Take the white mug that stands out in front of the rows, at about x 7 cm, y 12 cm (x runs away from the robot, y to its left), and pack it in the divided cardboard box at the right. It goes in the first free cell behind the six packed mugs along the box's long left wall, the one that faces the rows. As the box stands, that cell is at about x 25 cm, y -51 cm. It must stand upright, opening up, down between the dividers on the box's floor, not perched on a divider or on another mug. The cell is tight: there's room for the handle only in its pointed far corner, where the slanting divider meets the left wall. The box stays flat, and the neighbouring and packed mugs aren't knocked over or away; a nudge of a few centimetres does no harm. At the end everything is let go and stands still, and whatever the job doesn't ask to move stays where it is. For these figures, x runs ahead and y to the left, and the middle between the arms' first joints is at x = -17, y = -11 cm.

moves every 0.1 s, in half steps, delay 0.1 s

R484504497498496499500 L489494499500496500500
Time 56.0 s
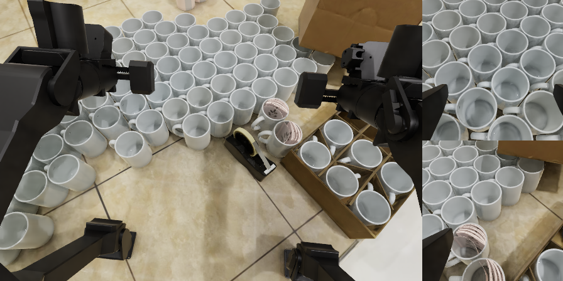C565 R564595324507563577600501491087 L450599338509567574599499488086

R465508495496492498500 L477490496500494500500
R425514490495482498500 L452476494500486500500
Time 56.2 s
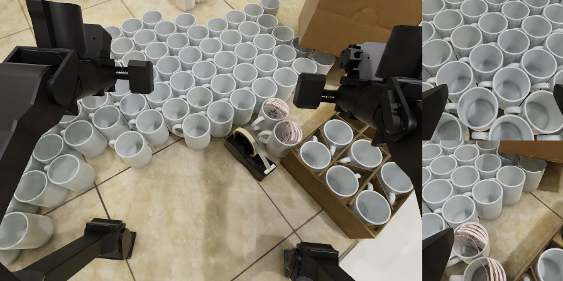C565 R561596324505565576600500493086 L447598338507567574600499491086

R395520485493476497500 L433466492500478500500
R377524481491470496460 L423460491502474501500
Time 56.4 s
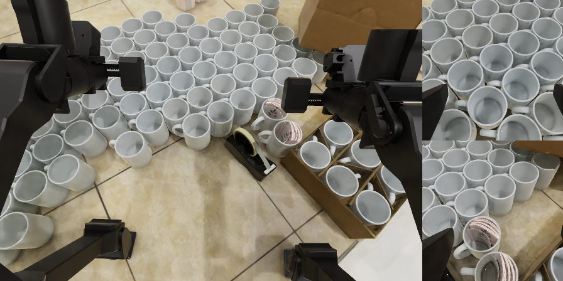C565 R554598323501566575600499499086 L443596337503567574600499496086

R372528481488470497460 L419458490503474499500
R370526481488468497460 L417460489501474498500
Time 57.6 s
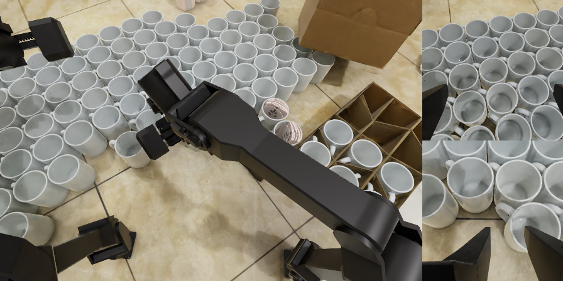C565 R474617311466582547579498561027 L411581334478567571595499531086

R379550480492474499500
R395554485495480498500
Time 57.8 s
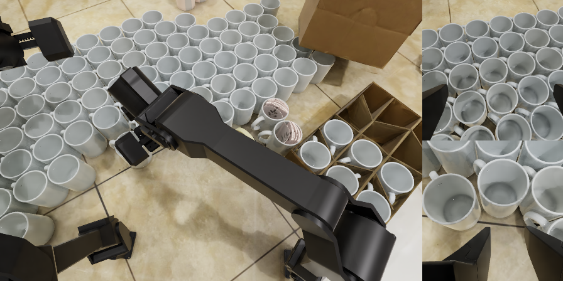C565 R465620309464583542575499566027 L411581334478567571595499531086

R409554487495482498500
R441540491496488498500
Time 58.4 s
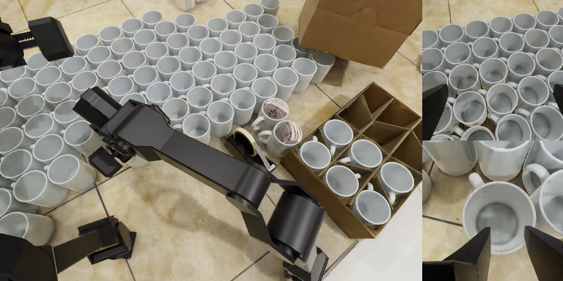C565 R449631307461585535567501574027 L411581334478567571595499531086

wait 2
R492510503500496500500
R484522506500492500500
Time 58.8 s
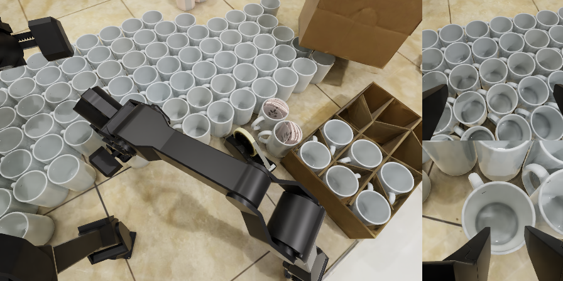C565 R449631307460585535567501575027 L411581334478567571595499531086

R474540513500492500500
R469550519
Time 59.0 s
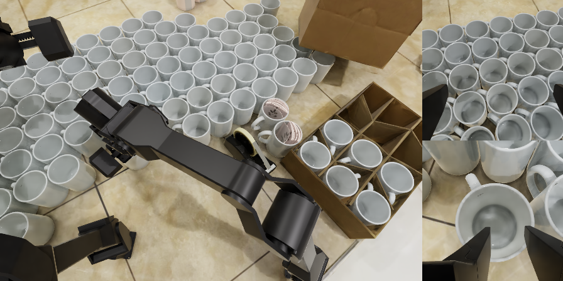C565 R446635308459585533564501577027 L411581334478567571595499531086

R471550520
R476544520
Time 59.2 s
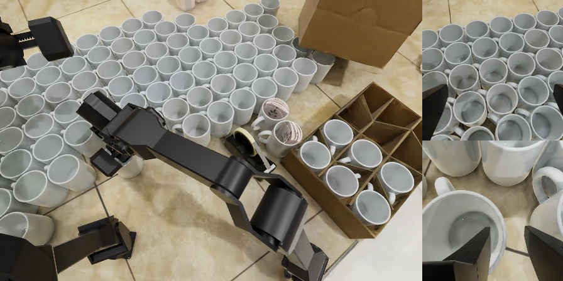C565 R443641310459585533564501577027 L411581334478567571595499531086

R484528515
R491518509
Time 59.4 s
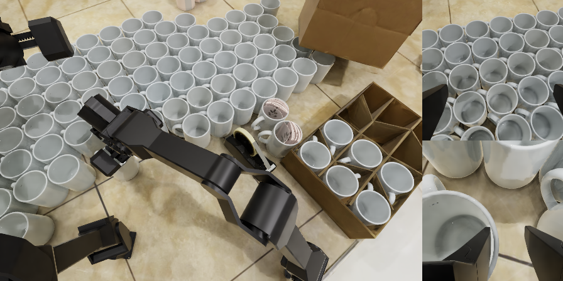C565 R441644311459585532563501577027 L411581334478567571595499531086

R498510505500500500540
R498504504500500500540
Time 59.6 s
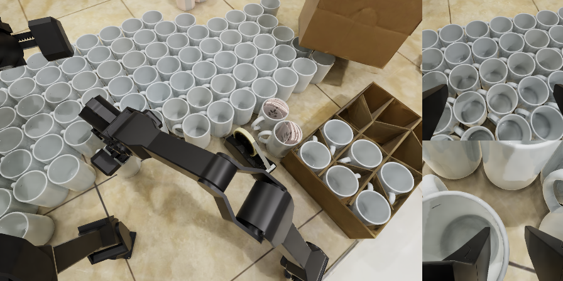C565 R441645312459585532563501577041 L411581334478567571595499531086

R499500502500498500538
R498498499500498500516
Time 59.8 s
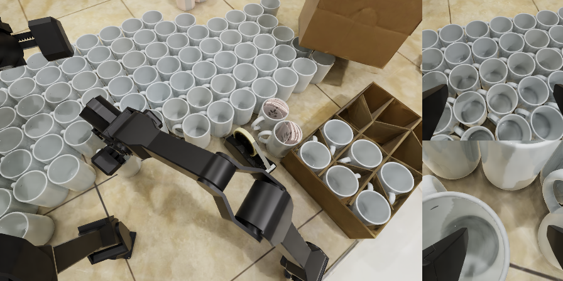C565 R441646312459585532563501577069 L411581334478567571595499531086

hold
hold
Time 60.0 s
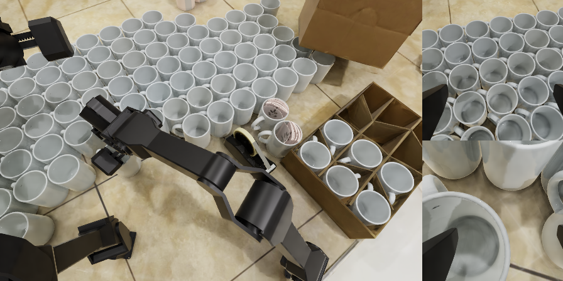C565 R441645312459585532563501578079 L411581334478567571595499531086

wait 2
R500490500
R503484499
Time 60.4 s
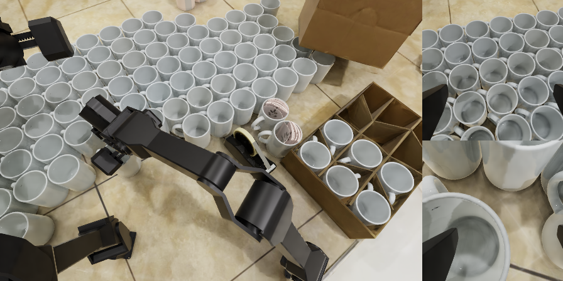C565 R441645312459585532563501578079 L411581334478567571595499531086

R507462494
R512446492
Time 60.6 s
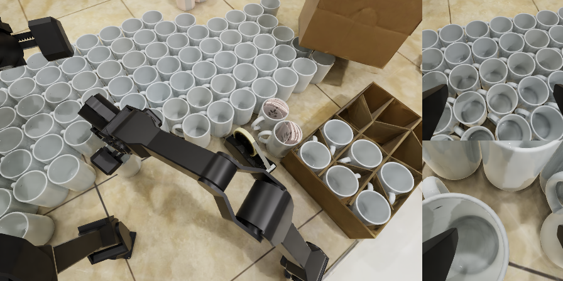C565 R441642311459585532563501578079 L411581334478567571595499531086

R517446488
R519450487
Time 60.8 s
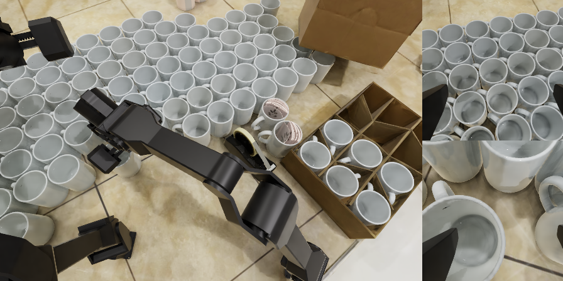C565 R442638311459585532563501578079 L411581334478567571595499531086

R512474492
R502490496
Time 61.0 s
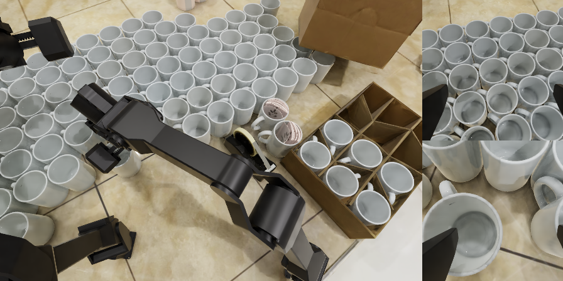C565 R444633309458585532563501578079 L411581334478567571595499531086

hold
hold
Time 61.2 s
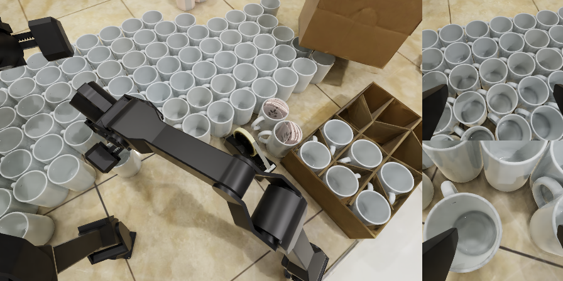C565 R444633310459585532563501578079 L411581334478567571595499531086

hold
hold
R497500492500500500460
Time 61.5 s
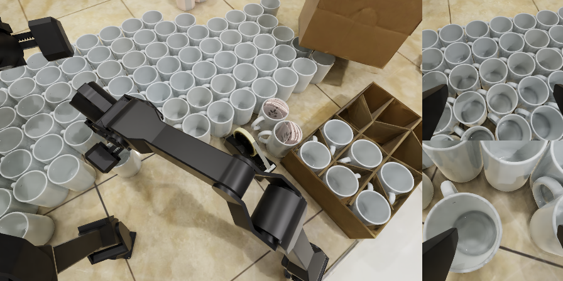C565 R444633310459585532563501578079 L411581334478567571595499531086

R493498486500502500460
R486500472500502500463
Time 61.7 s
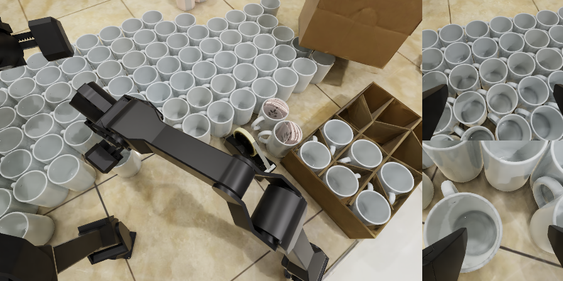C565 R444633308459585532563501578042 L411581334478567571595499531086

R482500461500504500485
R476512465500504500506
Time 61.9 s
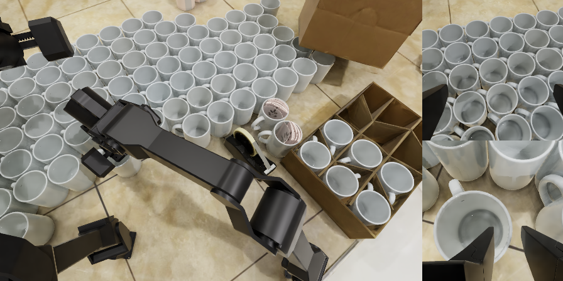C565 R442633305459585533564501577029 L411581334478567571595499531086

R470526475
R471538496
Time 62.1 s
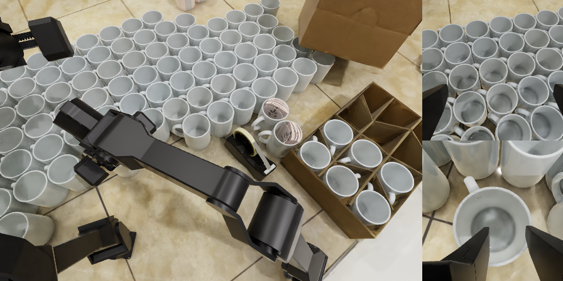C565 R439635302459585533564501576028 L411581334478567571595499531086

R474544508
R479540517
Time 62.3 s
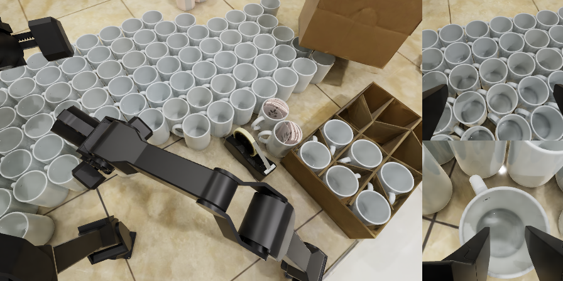C565 R437638302460585533565501576028 L411581334478567571595499531086

R482536516
R487524509
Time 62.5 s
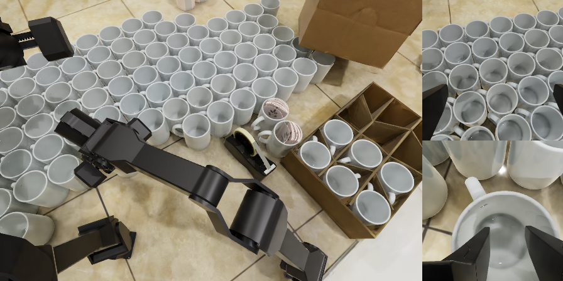C565 R435643304460585533565501576028 L411581334478567571595499531086

R493514506
R497506503500500500540
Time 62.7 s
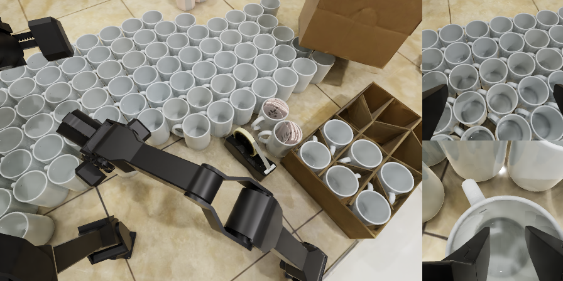C565 R434645305460585533565501576028 L411581334478567571595499531086

R498502499500500500540
R500500500500500500538
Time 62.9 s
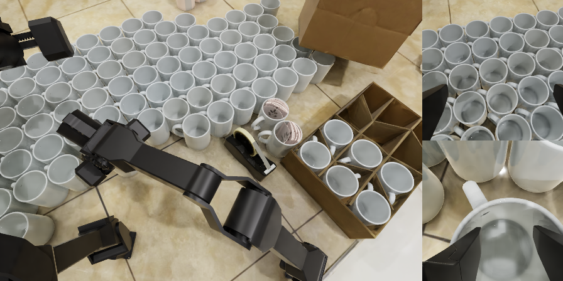C565 R434645305459585534565501576045 L411581334478567571595499531086

R499502497500500500533
R500502500500500500532
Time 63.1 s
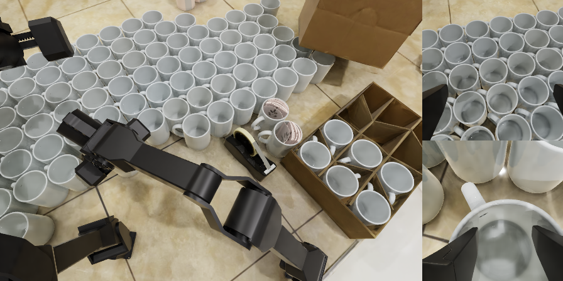C565 R434645305459585534565501576046 L411581334478567571595499531086

R501502498500500500532
R500502500498500499532
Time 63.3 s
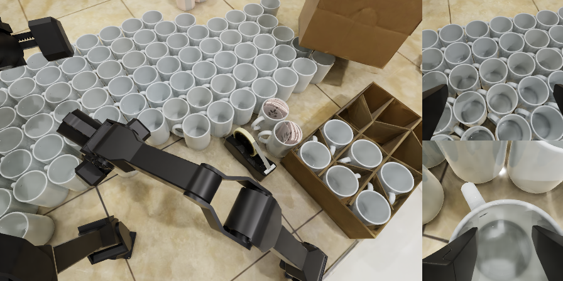C565 R434645305459585534565501576046 L411581334478567571595499531086

R500500500500500500532
R500500500500500500532
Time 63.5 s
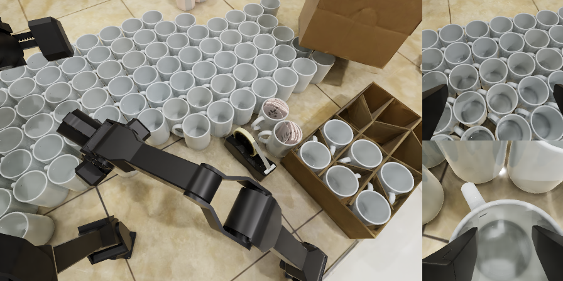C565 R434645305460585534565501576047 L411581334478567571595499531086

R500502500500500500532
R500500500500500500532
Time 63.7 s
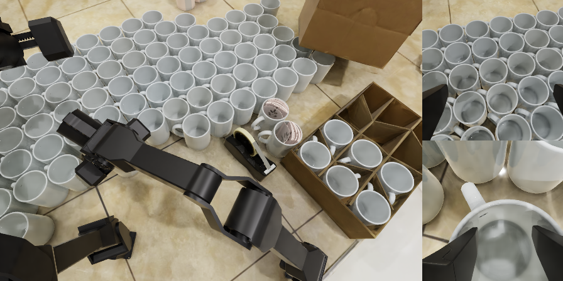C565 R434645305459585534565501576047 L411581334478567571595499531086

R500500500500500500532
R500502500500500500532
R500500500500500500532
R500492500500500500532
R502486496500500500532
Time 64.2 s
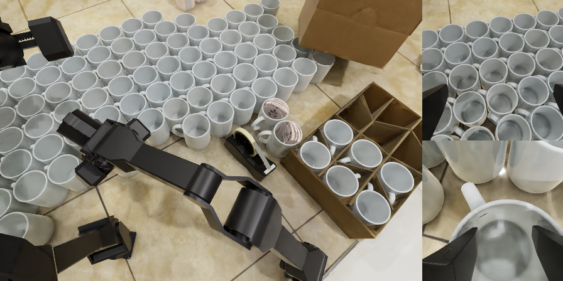C565 R434645305460585534565501576047 L411581334478567571595499531086

R506468496500500500532
R509452495500500500532
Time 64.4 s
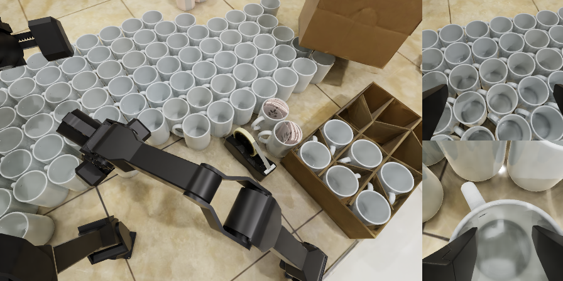C565 R435644304461586533565500576047 L411581334478567571595499531086

R514436493501500503531
R519432491501500503531
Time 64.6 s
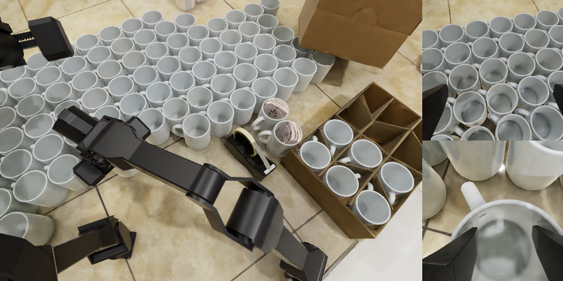C565 R436639304461586533565501576047 L411581334478567571595499531086

R512458492502500501531
R503480497501500503531
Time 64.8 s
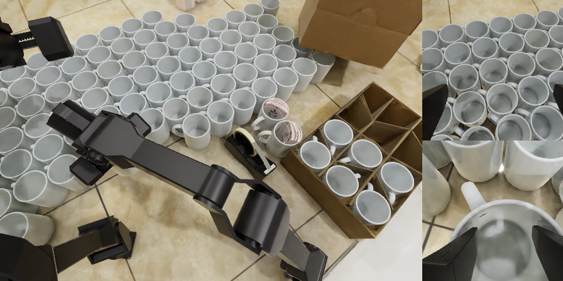C565 R438634303461586533565501576047 L411581334478567571595499531086

R500494500501500503531
R499492502501500503531
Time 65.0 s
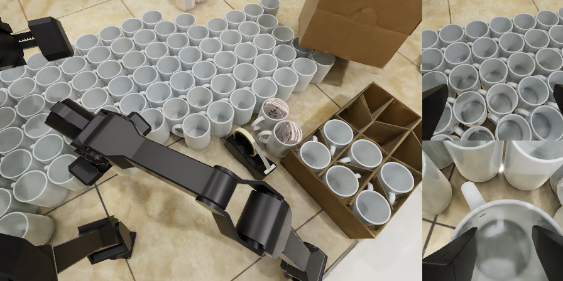C565 R438634303461586533565501576047 L411581334478567571595499531086

R499492502502500501531
R499490502502500501531
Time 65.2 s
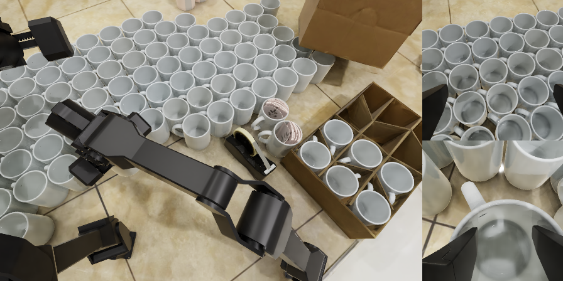C565 R437634303460586533565501576047 L411581334478567571595499531086

R497494501502500501531
R499496502499502502531
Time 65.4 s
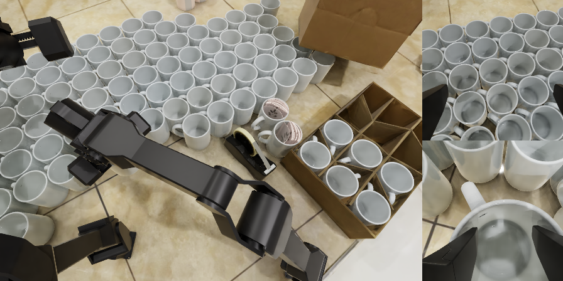C565 R437633303460586533565501576047 L411581334478567571595499531086

R500498500500500500531
R500500500500500500531
R500500500500500500531
R501502503500500500531
R503488497500502500531
R509476495500506500531
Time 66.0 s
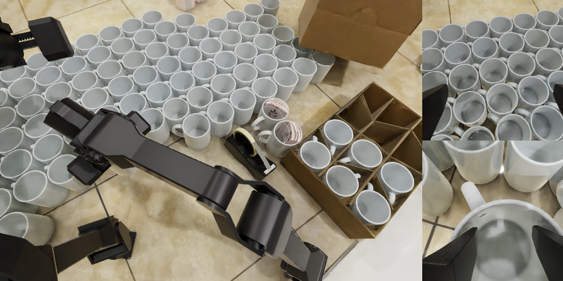C565 R437633303460586533565501576047 L411581334478567571595499531086

R523442488500512500531
R533416484500518500531
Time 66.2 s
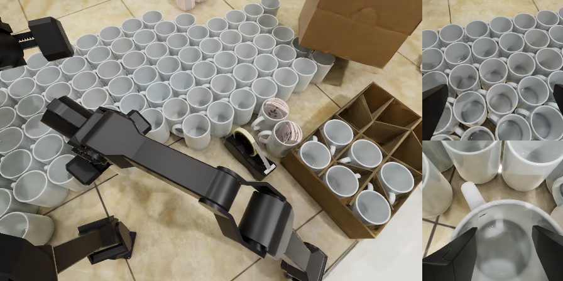C565 R439628302462586534568501574047 L411581334478567571595499531086

R573416494501528498531
R605428506503536499531
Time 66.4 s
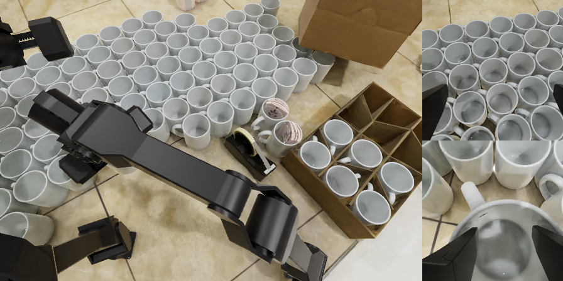C565 R444618300464585538573500568047 L411581334478567571595499531086

R628460519501542498531
R632476525501542498531
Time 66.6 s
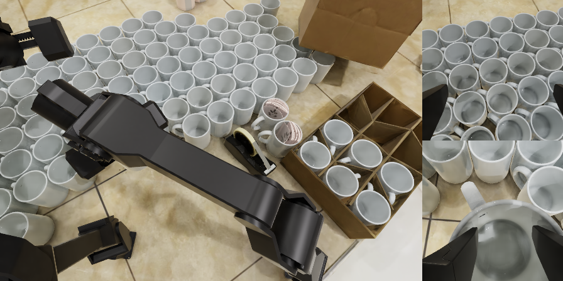C565 R457613302471585544583499556047 L411581334478567571595499531086

R633488526499540497531
R634494528501540498531
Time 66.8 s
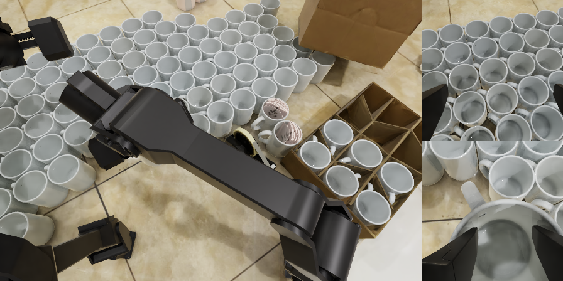C565 R470611305478585547590498544047 L411581334478567571595499531086

R636498529501540498531
R635500531501540498531
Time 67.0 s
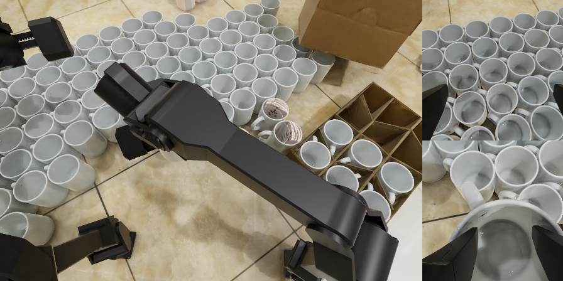C565 R484611308485585550595498531047 L411581334478567571595499531086

R635500531501540498531
R636500529501540498531
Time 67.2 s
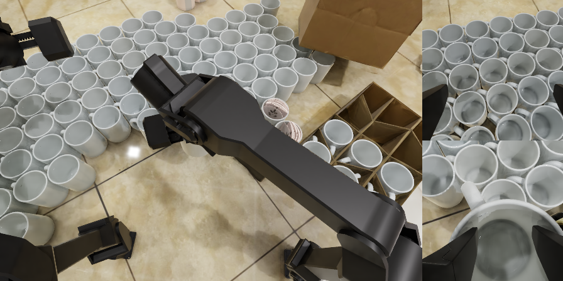C565 R498610311493585552598497518047 L411581334478567571595499531086

R635502531500540496531
R634500530500540496531
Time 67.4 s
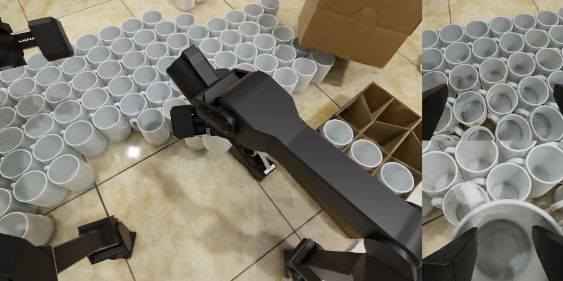C565 R511610314501585553600496504047 L411581334478567571595499531086

R634500528501540498531
R636500529501540498531
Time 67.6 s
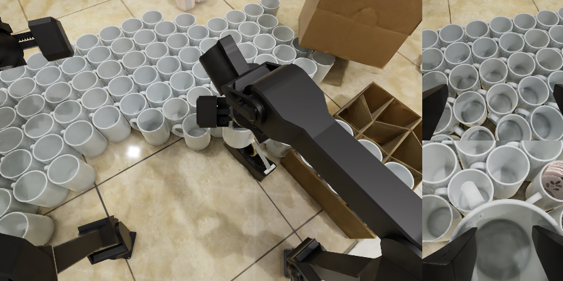C565 R521610316508585552600495493047 L411581334478567571595499531086

R636502529501540498531
R634500530501540498531
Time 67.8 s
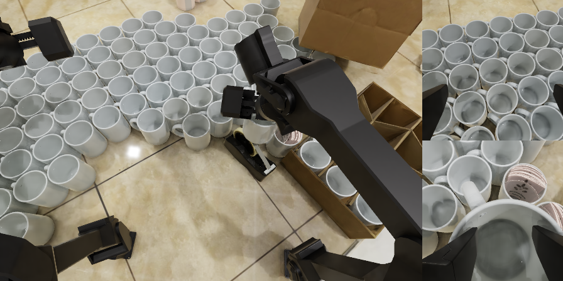C565 R535610319515585551598495479047 L411581334478567571595499531086

R634500528501540498531
R634500528501540498531
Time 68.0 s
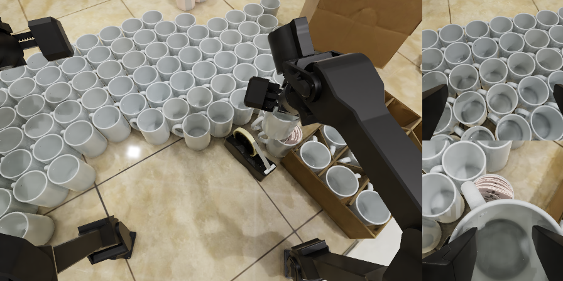C565 R548610322523585548594495465047 L411581334478567571595499531086

R634502528499540497531
R634502530501540498531
